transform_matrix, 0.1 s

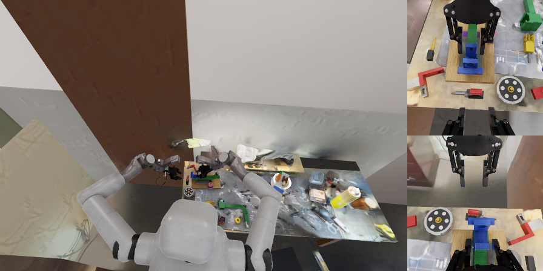R 492 24 100, -7 69 -72, 99 11 0, 32. L 467 142 105, 7 -68 -73, -99 -14 4, 34. Camera -102 -39 1193, 65 4 -76, 8 -100 2
right matrix: -0.078 0.994 -0.071 0.492 0.720 0.105 0.686 0.024 0.690 0.003 -0.724 0.100; gripper: 0.032
left matrix: 0.129 -0.989 0.071 0.467 -0.715 -0.143 -0.684 0.142 0.687 0.037 -0.726 0.105; gripper: 0.034

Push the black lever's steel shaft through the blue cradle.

right matrix: -0.079 0.994 -0.071 0.492 0.720 0.107 0.686 0.023 0.690 0.003 -0.724 0.102
left matrix: 0.131 -0.989 0.071 0.467 -0.715 -0.144 -0.684 0.142 0.687 0.039 -0.726 0.105
